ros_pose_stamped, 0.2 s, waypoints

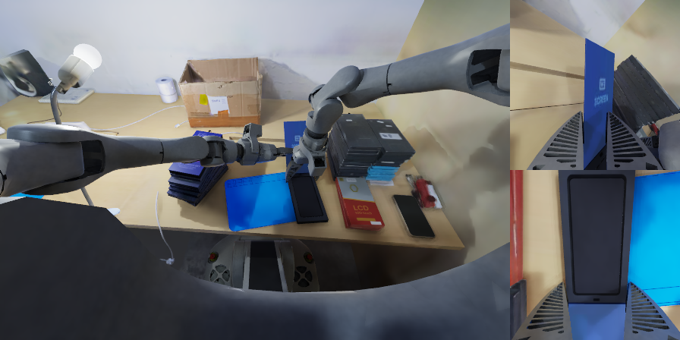R 283 -149 19, 12 0 -99, -8 100 -1, 104. L 363 -106 78, 45 -78 -43, -45 -61 65, 40. Base. Head 0 47. Camera -234 26 624, 68 0 -73, 1 -100 0
right_pose: {position: {x: 0.2828, y: -0.1491, z: 0.0194}, orientation: {x: -0.038, y: 0.998, z: -0.001, w: 0.060}}
right_gripper: {position: 0.1040}
left_pose: {position: {x: 0.3635, y: -0.1063, z: 0.0779}, orientation: {x: 0.839, y: -0.108, z: 0.321, w: 0.426}}
left_gripper: {position: 0.0401}
base: {forward: 0.0000, left: 0.0000, turn_left: 0.000}
head: {pan: 0.000, tilt: 0.819}

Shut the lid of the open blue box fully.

right_pose: {position: {x: 0.2811, y: -0.1461, z: 0.0183}, orientation: {x: -0.037, y: 0.998, z: 0.002, w: 0.054}}
right_gripper: {position: 0.1000}
left_pose: {position: {x: 0.3628, y: -0.1052, z: 0.0830}, orientation: {x: 0.836, y: -0.127, z: 0.323, w: 0.425}}
left_gripper: {position: 0.0406}
base: {forward: -0.0002, left: -0.0001, turn_left: 0.000}
head: {pan: 0.000, tilt: 0.817}
